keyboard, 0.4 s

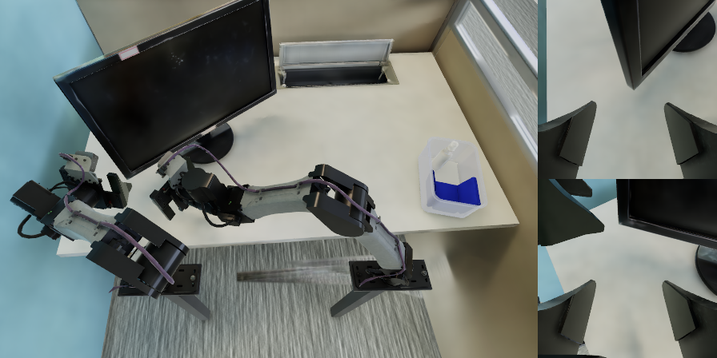R -265 740 399, -85 25 46, 48 5 87, 86. L -409 725 410, 15 37 92, 99 0 -16, 87. Camera 870, 1 86 51, 100 -2 0

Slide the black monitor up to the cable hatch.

R> r1 L> a1 f1
